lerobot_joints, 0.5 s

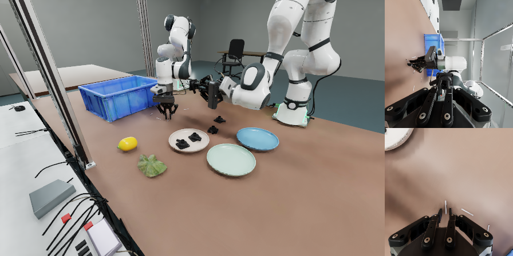R joints 70 45 -29 -99 31 136 -14, 471 -66 15, 0 0 -100, 64 -77 0, 25. L joints -14 16 -2 -139 -104 98 64, 432 140 248, 1 -100 0, 0 0 100, 18. Camera 1082 696 479, -64 -59 -49, -67 74 0
{"right_j1.pos": 70.2, "right_j2.pos": 45.4, "right_j3.pos": -29.0, "right_j4.pos": -99.5, "right_j5.pos": 31.4, "right_j6.pos": 136.2, "right_j7.pos": -14.1, "right_grip.pos": 28, "left_j1.pos": -14.4, "left_j2.pos": 15.5, "left_j3.pos": -2.1, "left_j4.pos": -138.9, "left_j5.pos": -104.4, "left_j6.pos": 97.9, "left_j7.pos": 64.2, "left_grip.pos": 20}

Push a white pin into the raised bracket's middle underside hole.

{"right_j1.pos": 69.6, "right_j2.pos": 46.1, "right_j3.pos": -28.6, "right_j4.pos": -98.7, "right_j5.pos": 31.3, "right_j6.pos": 136.2, "right_j7.pos": -14.4, "right_grip.pos": 16, "left_j1.pos": -14.4, "left_j2.pos": 15.3, "left_j3.pos": -2.1, "left_j4.pos": -139.2, "left_j5.pos": -104.4, "left_j6.pos": 98.1, "left_j7.pos": 64.3, "left_grip.pos": 0}
